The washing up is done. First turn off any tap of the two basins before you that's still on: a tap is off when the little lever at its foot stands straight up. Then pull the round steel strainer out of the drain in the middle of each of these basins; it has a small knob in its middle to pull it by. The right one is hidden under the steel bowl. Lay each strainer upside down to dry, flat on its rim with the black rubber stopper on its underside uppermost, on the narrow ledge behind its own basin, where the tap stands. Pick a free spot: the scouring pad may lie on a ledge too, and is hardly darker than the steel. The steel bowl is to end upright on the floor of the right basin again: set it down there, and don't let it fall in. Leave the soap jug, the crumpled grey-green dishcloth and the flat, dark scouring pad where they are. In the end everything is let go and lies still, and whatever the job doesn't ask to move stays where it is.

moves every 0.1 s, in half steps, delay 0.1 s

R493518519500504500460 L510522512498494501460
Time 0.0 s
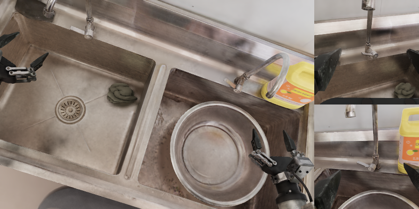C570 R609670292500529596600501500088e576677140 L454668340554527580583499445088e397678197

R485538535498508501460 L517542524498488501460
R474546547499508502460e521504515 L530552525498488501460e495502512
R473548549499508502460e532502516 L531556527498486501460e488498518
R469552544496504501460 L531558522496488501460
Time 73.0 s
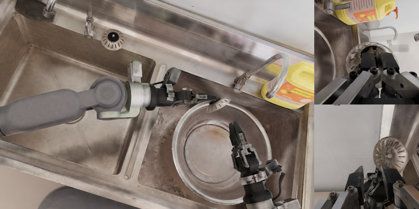C570 R582667294475500597510599503027e586661131 L576678314598515511517403482006e415677282

L493524496528496525495
L494524500528494525495
L494522500529494523495e510500507
Re515486500 L496522495528496523495e514502506
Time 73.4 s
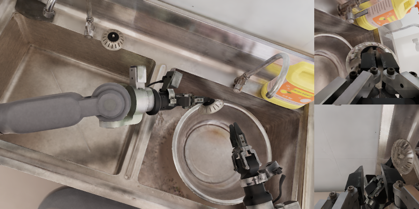C570 R582667293475500597510599502027e588657130 L573685315592532523539416461006e416674285

Re519484501 L496524495526496524495
L497522497528496523495
L504522507528494523495
L512524511528494525495
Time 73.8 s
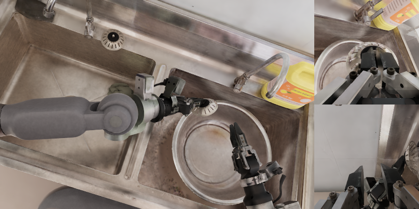C570 R582667293475500597510599502027e590656130 L572690316585542532553432450006e419673288

L521524529528494525495
L529526542528494525495
Re513488501 L533526555526492524495e573502521
Re513488501 L535528557523492522495e575502516
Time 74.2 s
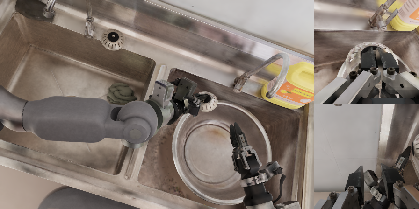C570 R583667293475500597510599503027e590655130 L576695323574549545566454441006e431672293

L525520543517494514495
L525520543517494516495
L528522552521492521495
L526516540517496516495
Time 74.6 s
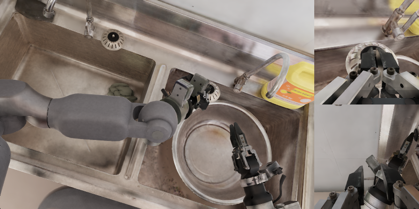C570 R582667293475500597510599502027e591654130 L582700332565551556574472439006e443672296

L519516538515496515495
L519516536515494515495
L521512529513496511495
L514512527511496509495
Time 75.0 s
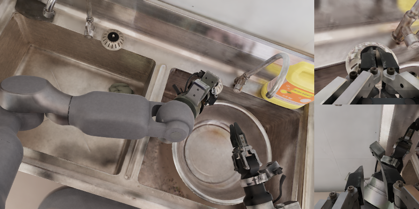C570 R582667293475500597510599502027e591654130 L588703340558551564578488439006e453669298

L506508519506498507495
L508504512506498505495
L508504514506498505495
L510504512506498505495
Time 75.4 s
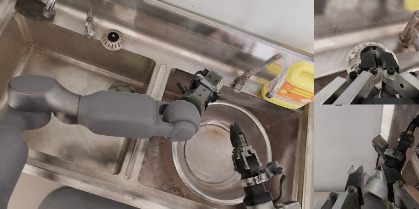C570 R582667293475500597510599502027e591654130 L589704343555551566579493440006e457669299

L506502515506498505495
L508504512506498507495
L508504514508498506495
L507502509e512486507
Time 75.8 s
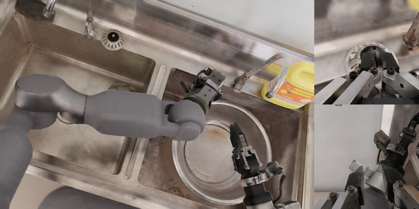C570 R582667293475500597510599502027e592654130 L591705346552550569580499440006e461667299

Re509494502 L501500504e504488507
Re509494502 L501496504
hold
hold
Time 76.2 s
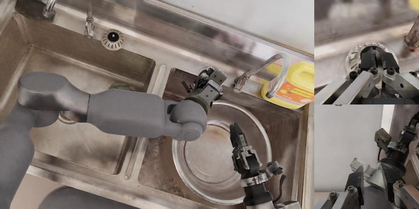C570 R582667293475500597510599502027e592653130 L591706346552550569580500440006e462666300

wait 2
L502502501
L504504505
L504508507
L505510509
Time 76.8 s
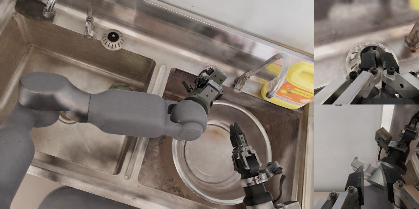C570 R582667293475500597510599502027e592653130 L591706347551550570580500441006e462666300

L505512509
L507512509
L506510507
L504510505
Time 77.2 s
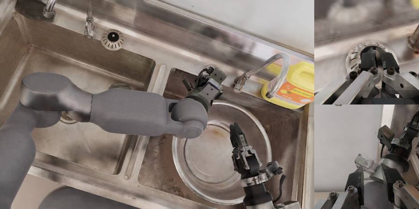C570 R582667293475500597510599502027e592653130 L592708349551550570580500441006e463666300

L503508503
L502508501
L504508499
L502510501e503494503
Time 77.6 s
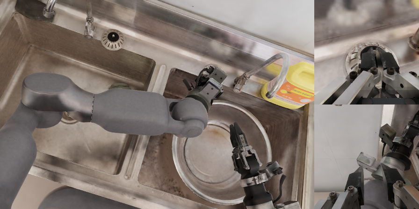C570 R582667293475500597510599502027e592653130 L593710350551550570580500441006e464666300

L502510499e504492505
L501508502
L502512499
L500514500
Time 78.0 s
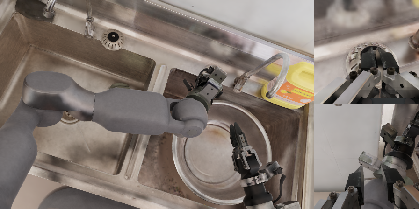C570 R582667293475500597510599502027e592653130 L594710350552549570580500441006e464665300

L500500500
L500500500500500500495
hold
hold
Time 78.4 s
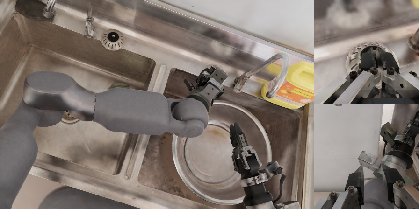C570 R582667293475500597510599502027e592653130 L594710350552549570580500440006e465665300

L499504498500500500520
L499504498500500500520
L500502500500500500516
L500500500500500500506
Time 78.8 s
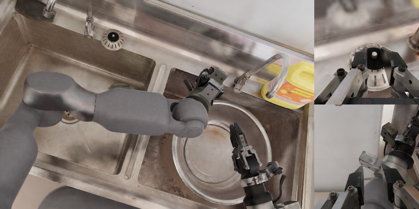C570 R582667293475500597510599502027e592653130 L594710350552549570580500440022e465665300

hold
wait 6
L490492488
L483486478
L474478466
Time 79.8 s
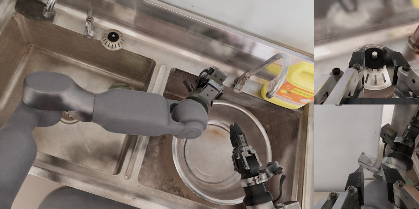C570 R582667293475500597510599502027e592653130 L593709348552549570580500441025e464665300

L466470460496500501500
L460460455
L458452454
L454452455
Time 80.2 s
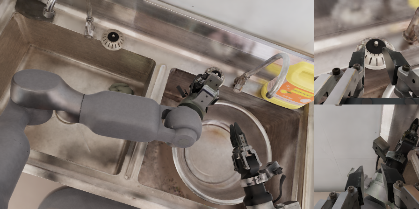C570 R582667293475500597510599502027e592653130 L585703341551550570581500441025e457665301

L452450456
L458454464
L468462470e471508494
L483478484e483510492
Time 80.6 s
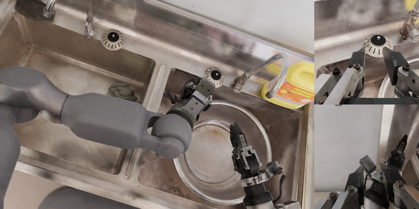C570 R582667293475500597510599502027e592653130 L576694333551550570581500441025e450665301

L494494493
L496500501
L497500503
L497500503
L497500503
hold
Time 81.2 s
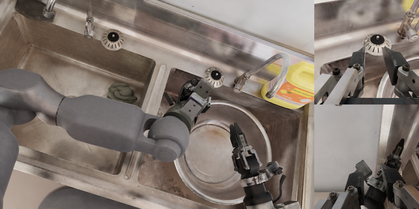C570 R582667293475500597510599502027e592653130 L575692332552550569580500441025e449666301

hold
hold
hold
hold
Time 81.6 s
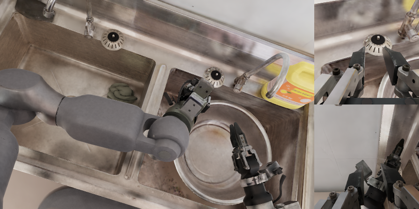C570 R582667293475500597510599502027e592653130 L574692332552550570580500441025e449666301

hold
hold
hold
hold
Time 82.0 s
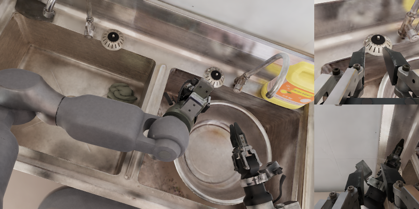C570 R582667293475500597510599502027e592653130 L574692332552550570580500441025e449666301

hold
hold
hold
hold
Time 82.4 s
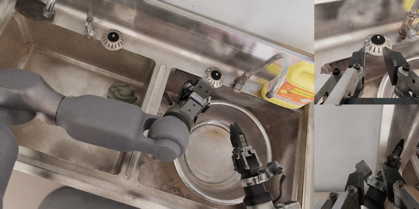C570 R582667293475500597510599502027e592653130 L574692332552550570580500441025e449666301

done
